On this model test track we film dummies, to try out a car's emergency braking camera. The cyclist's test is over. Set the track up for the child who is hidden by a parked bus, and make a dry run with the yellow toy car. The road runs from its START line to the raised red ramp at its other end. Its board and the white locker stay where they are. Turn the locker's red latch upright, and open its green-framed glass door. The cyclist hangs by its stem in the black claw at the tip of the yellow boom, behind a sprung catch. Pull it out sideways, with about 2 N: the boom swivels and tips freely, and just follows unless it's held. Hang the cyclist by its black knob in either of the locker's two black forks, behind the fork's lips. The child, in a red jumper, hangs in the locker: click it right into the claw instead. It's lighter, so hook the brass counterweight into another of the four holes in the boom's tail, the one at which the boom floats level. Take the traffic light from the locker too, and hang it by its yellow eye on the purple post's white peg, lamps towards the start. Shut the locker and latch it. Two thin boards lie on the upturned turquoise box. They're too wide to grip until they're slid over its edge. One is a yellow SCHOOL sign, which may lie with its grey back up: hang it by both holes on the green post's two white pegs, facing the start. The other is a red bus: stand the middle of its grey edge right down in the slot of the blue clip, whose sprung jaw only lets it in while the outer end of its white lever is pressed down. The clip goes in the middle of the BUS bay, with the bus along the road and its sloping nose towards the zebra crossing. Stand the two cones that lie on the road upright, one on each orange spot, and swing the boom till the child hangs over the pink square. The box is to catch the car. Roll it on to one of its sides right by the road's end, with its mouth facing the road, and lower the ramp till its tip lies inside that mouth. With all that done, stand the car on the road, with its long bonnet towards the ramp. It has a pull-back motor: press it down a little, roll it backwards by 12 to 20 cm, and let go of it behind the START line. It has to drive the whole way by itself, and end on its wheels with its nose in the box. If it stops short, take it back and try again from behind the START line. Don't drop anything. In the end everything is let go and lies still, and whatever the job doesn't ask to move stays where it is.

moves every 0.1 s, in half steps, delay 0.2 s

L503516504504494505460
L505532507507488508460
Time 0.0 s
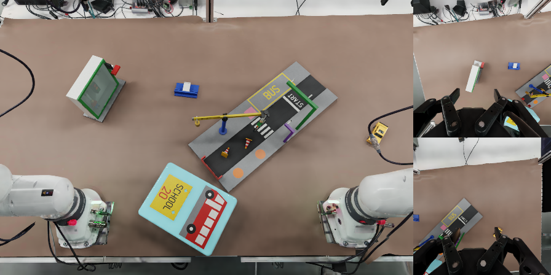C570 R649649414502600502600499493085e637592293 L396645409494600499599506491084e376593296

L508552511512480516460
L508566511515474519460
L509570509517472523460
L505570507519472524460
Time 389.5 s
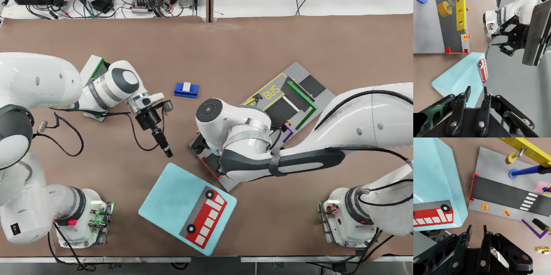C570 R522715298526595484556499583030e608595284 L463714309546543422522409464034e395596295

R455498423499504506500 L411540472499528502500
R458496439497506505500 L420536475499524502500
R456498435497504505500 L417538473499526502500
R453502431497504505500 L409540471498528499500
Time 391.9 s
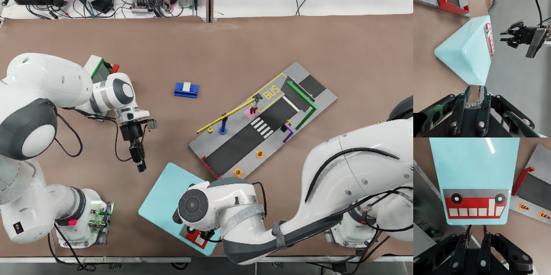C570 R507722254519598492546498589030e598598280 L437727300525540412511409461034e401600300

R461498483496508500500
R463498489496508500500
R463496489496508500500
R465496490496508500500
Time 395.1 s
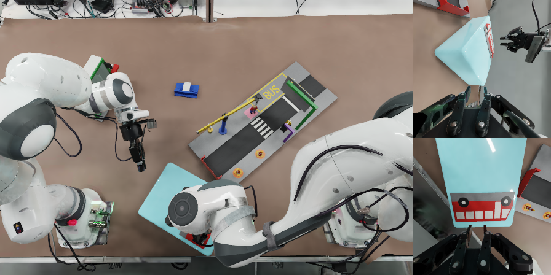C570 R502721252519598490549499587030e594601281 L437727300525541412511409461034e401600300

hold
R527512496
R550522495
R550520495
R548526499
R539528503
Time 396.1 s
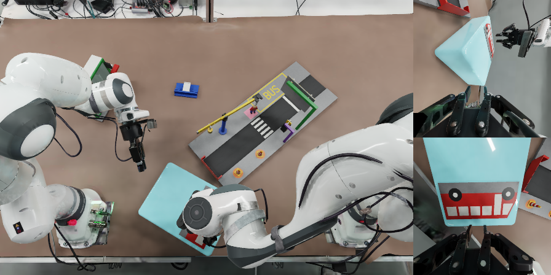C570 R510730250519598491549499587030e596600280 L437727300525541412511409461034e401600300

R501516503
R497516501
R496518498
R496518498
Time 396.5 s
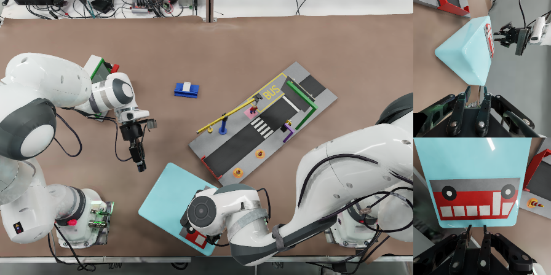C570 R511732251518598490549499587030e596600280 L437727300525541412511409461034e401600300

R496522498
R494526499
R494524499
R493520496
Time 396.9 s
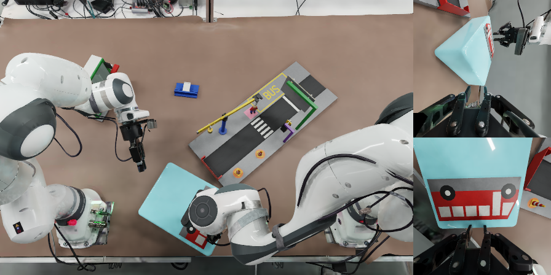C570 R512734251518598490549500587030e595600281 L437727300525541412511409461034e401600300

R493514496
R493510496
R493510496
R493510496
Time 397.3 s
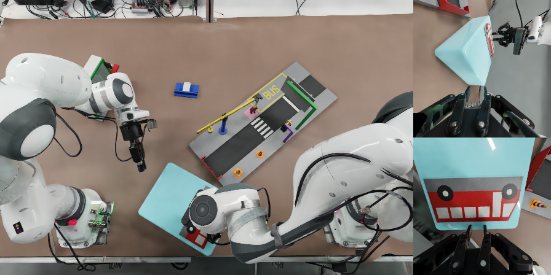C570 R512735251518598490549500587030e594600281 L437727300525541412511409461034e401600300

R493510496
R493510496
R493510496
R493510496
R493510496
R493510496
R493510496
R493510496
R493506496
R490502497
R487500500
R484498500
R479498505
R474500506
R466500511
R461502513
R455504516
R449504518
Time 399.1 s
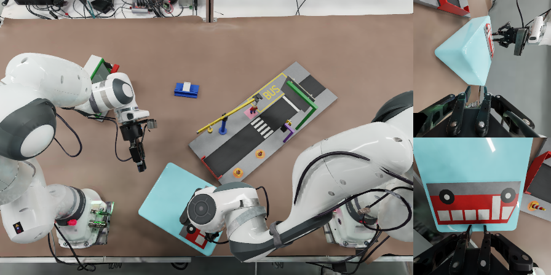C570 R509734253517598491549500587030e594601282 L437727300525541412511409461034e401600300

R446506520
R446506520
R444506520
R446506520
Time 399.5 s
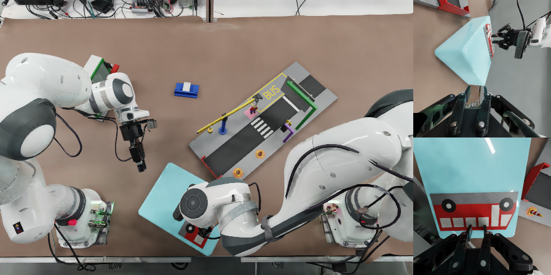C570 R503734257517598490550500587030e590604284 L437727300525541412511409461034e401600300

R446506520
R446506520
R445506522
R445506522
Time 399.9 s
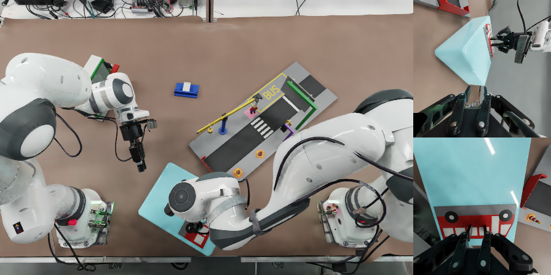C570 R496734260517598490550500586030e586607286 L437727300525541412511409461034e401600300

R444506524
R445506525
R445506525
R445508525
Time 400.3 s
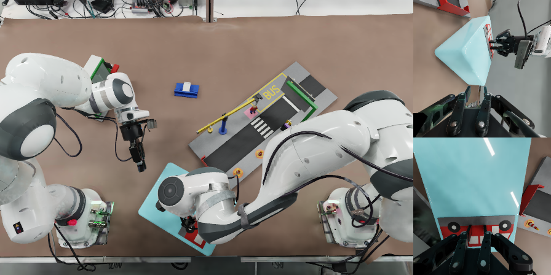C570 R490734264517598490550500586030e582611288 L437727300525541412511409461034e401600300

R446508523
R445508525
R445508525
R445506525
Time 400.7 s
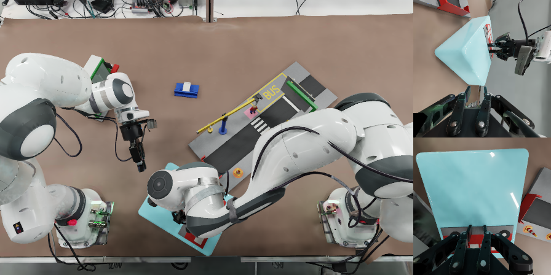C570 R483734267517598490550500586030e578615289 L437727300525541412511409461034e401600300

R445506525
R445506525
R444506527
R447508526
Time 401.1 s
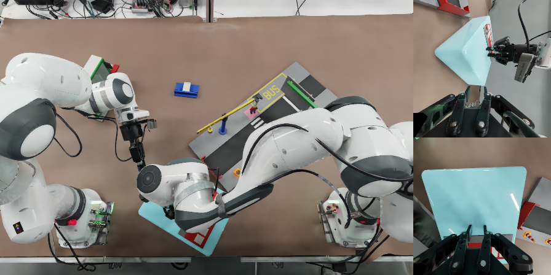C570 R476734271517598490550500587030e574620290 L437727300525541412511409461034e401600300

R459508521
R464508519
R468508517
R474506515
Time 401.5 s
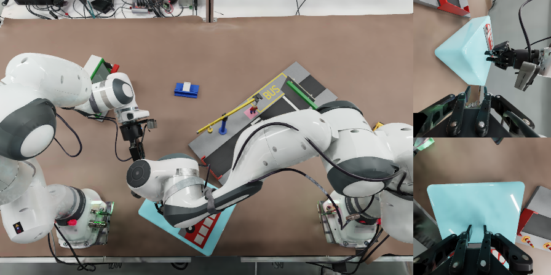C570 R470734274517598490550500587030e571625290 L437727300525541412511409461034e401600300

R474506515
R476506514
R482506513
R481506515
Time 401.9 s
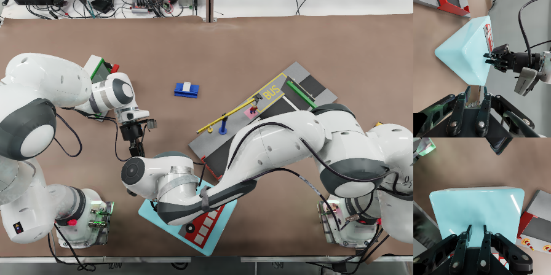C570 R467734275517598490550500587030e569628290 L437727300525541412511409461034e401600300

R481506515
R483506514
R487508511
R493508510
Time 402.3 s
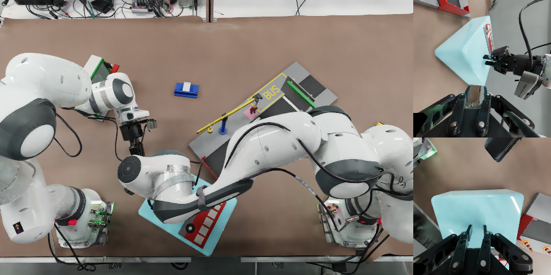C570 R465734276517598490550500587030e568630290 L437727300525541412511409461034e401600300

R495508509
R496506507
R498506508
R497506505
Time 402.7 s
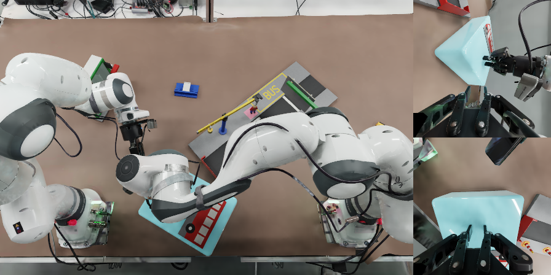C570 R465734277517598490550500587030e567631290 L437727300525541412511409461034e401600300

R496506503
R497504501
hold
hold
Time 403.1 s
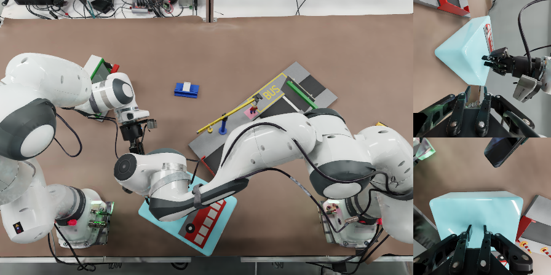C570 R464735278519598490549500587030e566632290 L437727300525541412511409461034e401600300

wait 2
R502476496
R505452496
R529444480
R557442467
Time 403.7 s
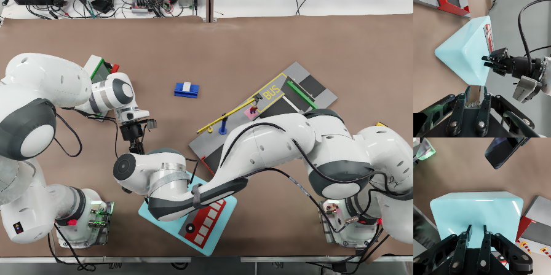C570 R464734277519598490549500587030e566632290 L437727300525541412511409461034e401600300

R574448461
R597456455
R608464452500506500500
R613470455500508500500
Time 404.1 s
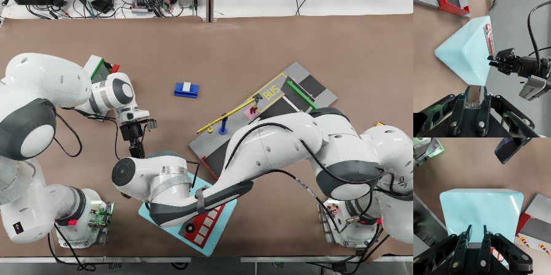C570 R467729272519598491546500589030e569627289 L437727300525541412511409461034e401600300

R618474455500508500500
R621474454500508500500
R617476457500508500500
R612476461502510501500
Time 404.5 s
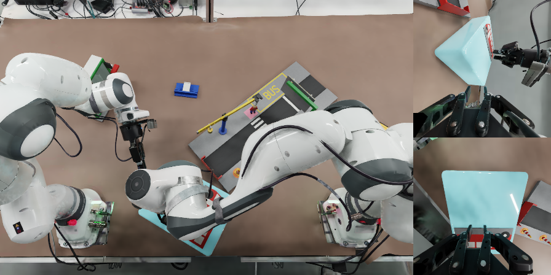C570 R479726264519598490546500589030e576617288 L437727300525541412511409461034e401600300

R601478469501510503500
R590480476501510503500
R579482484501510503500
R569484490502510501500
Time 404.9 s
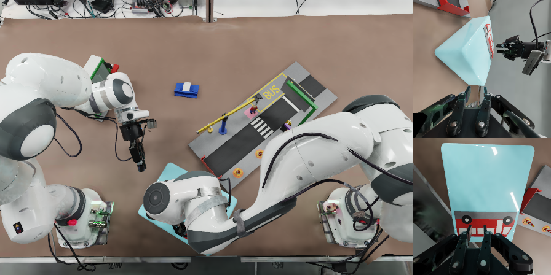C570 R490724256519598490545500589030e584609285 L437727300525541412511409461034e401600300

R558486493500510500500
R551486494499510502500
R546488495499512502500
R545488497499512502500
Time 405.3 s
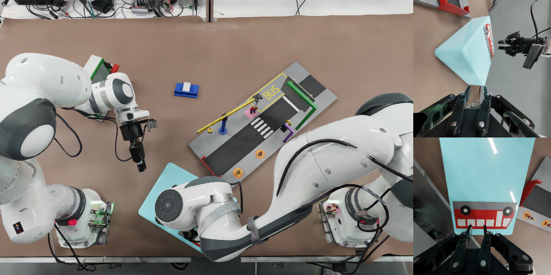C570 R496723254520598491545499589030e588605283 L437727300525541412511409461034e401600300

R545488497501510503500
R543486496501510503500
R539486499501510503500
R535486503501510503500
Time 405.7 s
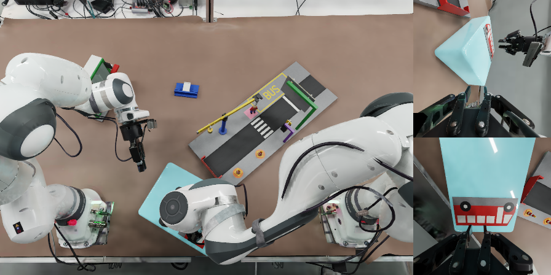C570 R498723252520598490545500589030e590604283 L437727300525541412511409461034e401600300

R530488507501512503500
R527490508499512502500
R526490507499512502500
R524490506499510502500
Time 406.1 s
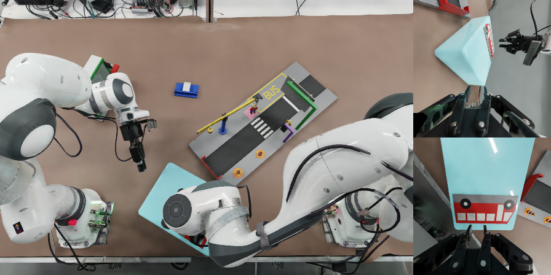C570 R499723252520598491545499589030e591603282 L437727300525541412511409461034e401600300

R523490508502508501500
R522492505
R515496501
R507498499
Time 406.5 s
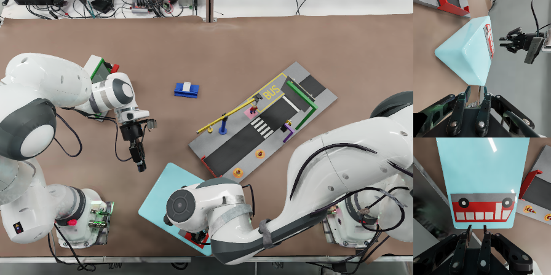C570 R501722253519598489549500587030e593601281 L437727300525541412511409461034e401600300

hold
R496502498
R494504499
R494504499
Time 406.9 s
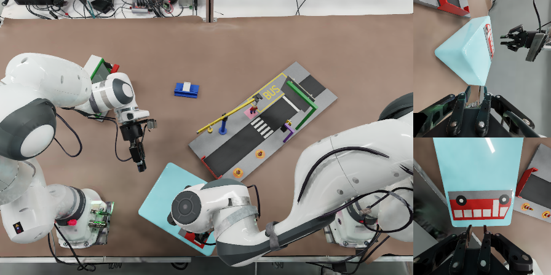C570 R503721253519598491549499587030e595600280 L437727300525541412511409461034e401600300

R494504499
R494504499
R494504499
R494504499
R495504497
R517516493
R541528491
R549546490
R551560494
R538554498
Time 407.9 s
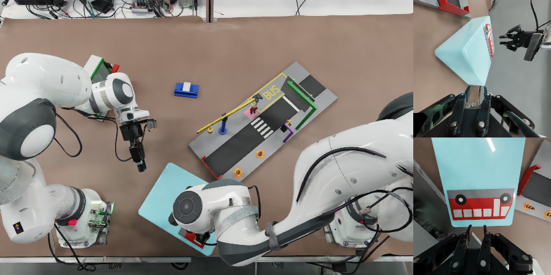C570 R505725251519598489550500587030e595600281 L437727300525541412511409461034e401600300

R524548502
R513536505
R507530508
R503528511
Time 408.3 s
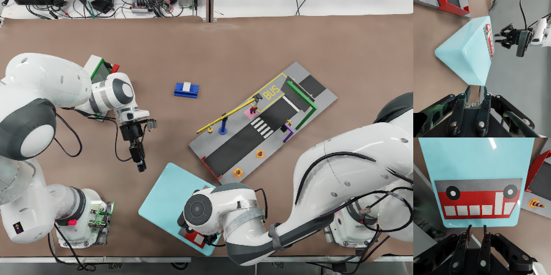C570 R510732250519597488550501587030e594601281 L437727300525541412511409461034e401600300

R503526511
R503520511506500501500
R504514509506498501500
R504510509506498501500
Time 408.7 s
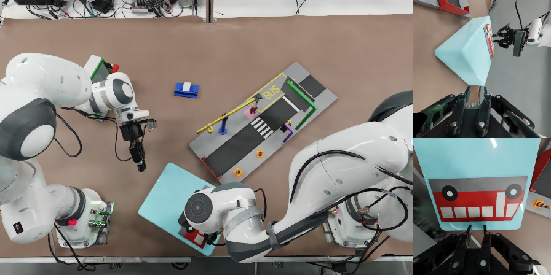C570 R510735250519597487550502587030e593602282 L437727300525541412511409461034e401600300

R504510509506498501500
R500510512506498501500
R498508512506498501500
R493508517506498501500
R487508520506498501500
R480508523506498501500
R476508523506498501500
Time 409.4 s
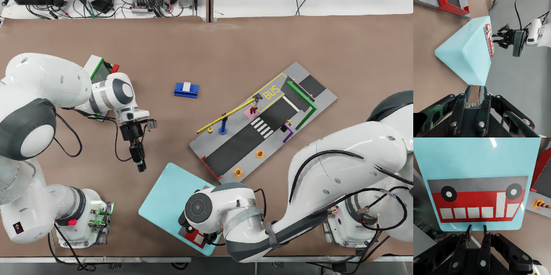C570 R509735250519597487551502586030e592602282 L437727300525541412511409461034e401600300

R475506521506496501500
R473506520504496500500
R474506518
R476506519
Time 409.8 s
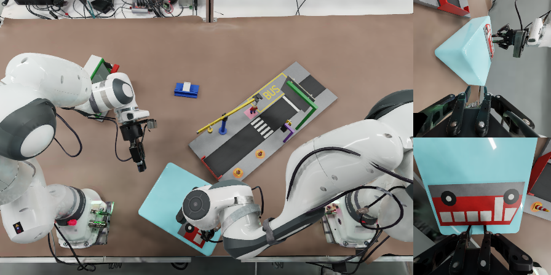C570 R507735253518598487551502586030e592603283 L437727300525541412511409461034e401600300

R482506517505496498500
R482506517505496498500
R483506518505496498500
R486506517505496498500
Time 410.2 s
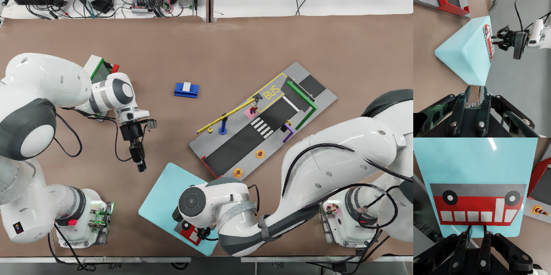C570 R504735254517598487551503586030e590604284 L437727300525541412511409461034e401600300

R490506515506494497500
R493506512506494497500
R495506509506494497500
R497506510505494498500
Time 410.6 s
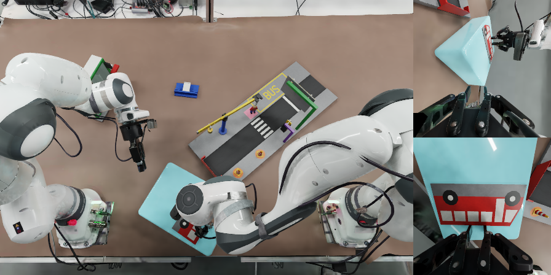C570 R502735255517598487551503586030e589604285 L437727300525541412511409461034e401600300

R498506508505494498500
R499506506505496498500
R499506506
R500506504
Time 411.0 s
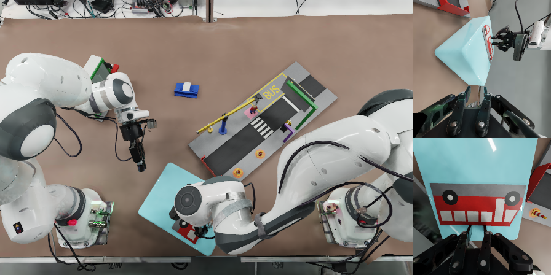C570 R502735255518598489550501587030e589605285 L437727300525541412511409461034e401600300

R500506504
R501506503
R501506503
R501506503
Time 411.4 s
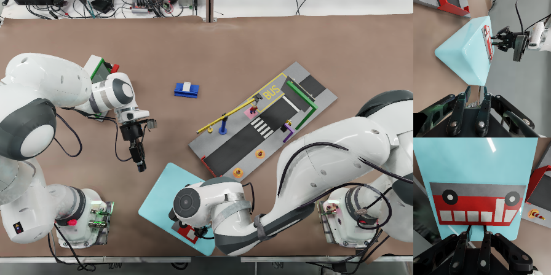C570 R502735256518598490549500587030e588605285 L437727300525541412511409461034e401600300

R501506503
R501506503
R501506503
R501506503
R492506507
R484506512
R475506516
R467506519
R462506520
R457506520
R455506521498498499500
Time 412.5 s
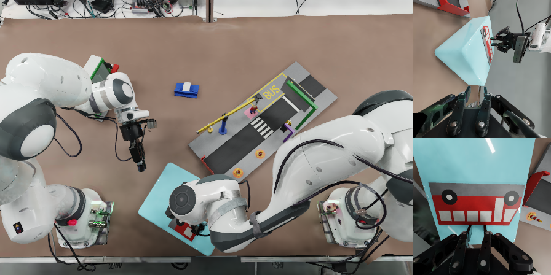C570 R498735259518598491549499587030e586607286 L437727300525541412511409461034e401600300

R453506520
R451506519
R448508520
R448508520497494501500
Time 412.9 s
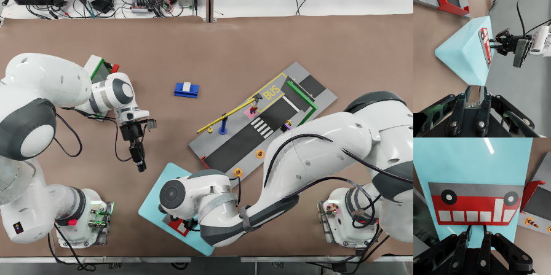C570 R492735262519598491550498587030e583610287 L437727300525541412511409461034e401600300

R448508520496494503500
R448508520496494503500
R449508518496494503500
R448508520497494501500
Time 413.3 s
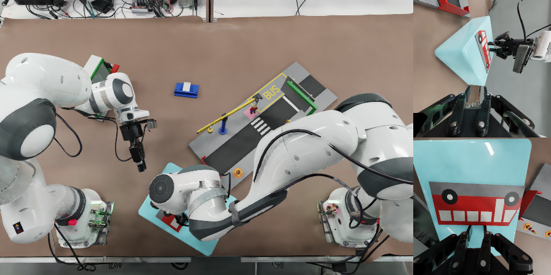C570 R486735266519598491549498587030e579614289 L437727300525541412511409461034e401600300

R448508520497494501500
R447508519497494501500
R447508519495494502500
R444508520495494502500
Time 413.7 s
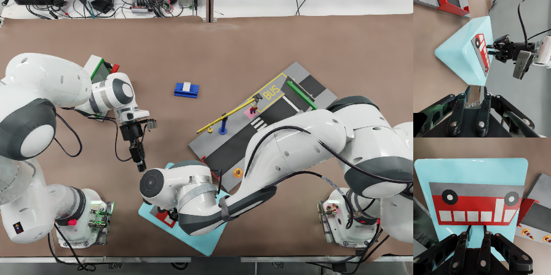C570 R480735270519598492549498587030e575619290 L437727300525541412511409461034e401600300

R444508520496494503500
R444508520496494503500
R448508517496494503500
R456508510496494503500
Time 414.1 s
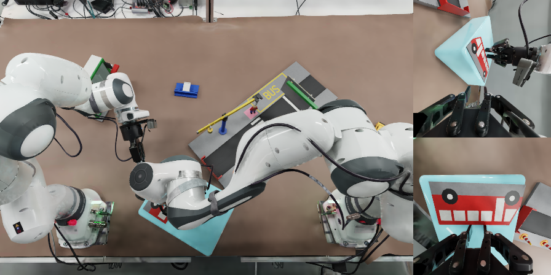C570 R474735274520598492548498588030e572623290 L437727300525541412511409461034e401600300

R461508508496496503500
R465508506496496503500
R471508503496496503500
R473508504497494505500
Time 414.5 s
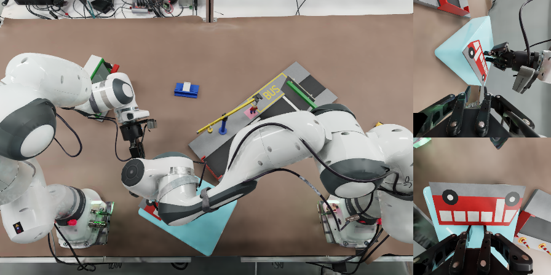C570 R470735276520598491548498588030e569627290 L437727300525541412511409461034e401600300

R472508505497494505500
R470508504497496505500
R469508506496496503500
R473508504496496503500
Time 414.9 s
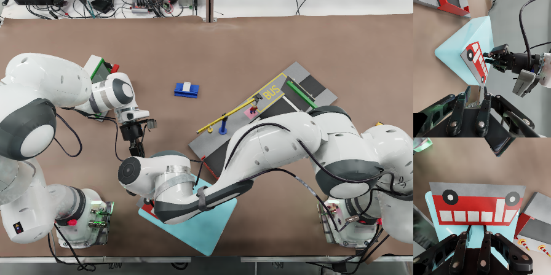C570 R468735277520598492547498588030e568630290 L437727300525541412511409461034e401600300

R479508500496496503500
R483508498496494503500
R486508497497494505500
R486508497497494505500
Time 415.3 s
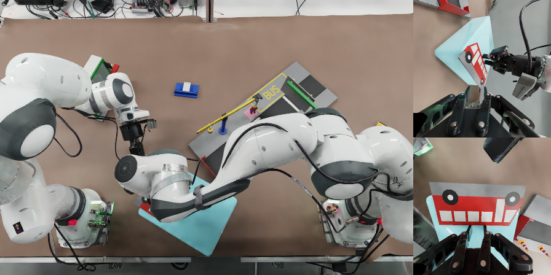C570 R466735278520597491548498588030e567631290 L437727300525541412511409461034e401600300

R486508497497496505500
R486508497497496505500
R486508497497496505500
R486508497497496505500
R486508497497496505500
R486508497497496505500
R486508497497496505500
R486508497497496505500
R496498495497496505500
R503486495497496505500
R511456492497496505500
R516428491497496505500
R519420490497496505500
R526402503498500508500
R535394515499502511500
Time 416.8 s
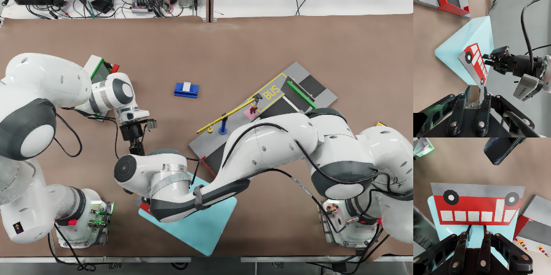C570 R465732278519598492547498588030e568630290 L437727300525541412511409461034e401600300

R545392531500508513500
R548394542501512519500
R547414530499512518500
R550420529499514518500 L503506499489502499500
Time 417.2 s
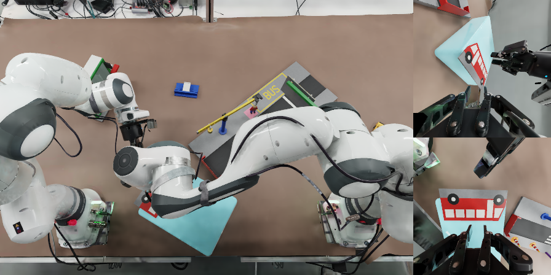C570 R466721285514599495550497587030e573623291 L437727300525541412511409461034e401600300

R552420530498514520500 L505514498480504496500
R545436513499512515500 L506516501481504497500
R546432520500512516500 L511536508472504494500
R545428522501514519500 L515548510462506491500
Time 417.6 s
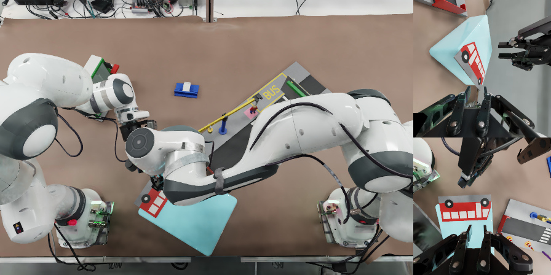C570 R469713294505600497555499583030e581613292 L437725298525536410509407466034e404602302

R545420531501516523500 L518558510451506489500
R548412542501518523500 L520568509445508488500
R552410547503518524500 L521564491453506490500
R554410548505518523500 L523556474462504491500
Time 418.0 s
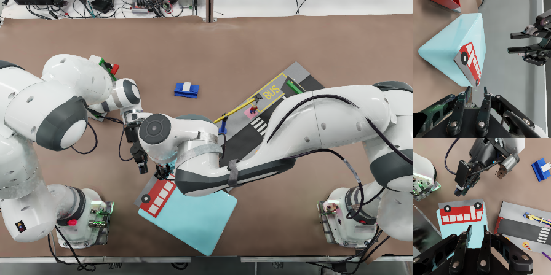C570 R471705302496600500561503579030e589607291 L439728297523517404504401484034e414613310

R547432526502514517500 L518538476476502494500
R547434526502514517500 L517518473487502495500
R543432530503514520500 L517504473493500496500
R543426542505516523500 L516498475
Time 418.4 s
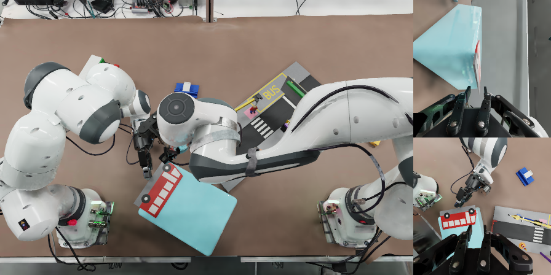C570 R474696310488599504566505575030e598600289 L441735293521502402502400499034e422626318

R546420550505518523500 L514498469
R551416553507520524500 L510500473
R552414551507518524500 L505500478
R546436529504514518500 L502500483
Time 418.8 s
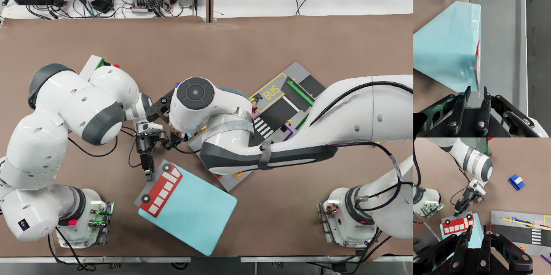C570 R476687320478597509571510569030e604596286 L443735290520500402501400500034e424627317

R544436528504514518500 L502500488
R542436532505514521500 L501500489
R535446524504510518500 L500500491
R540442531506512519500 L501502494
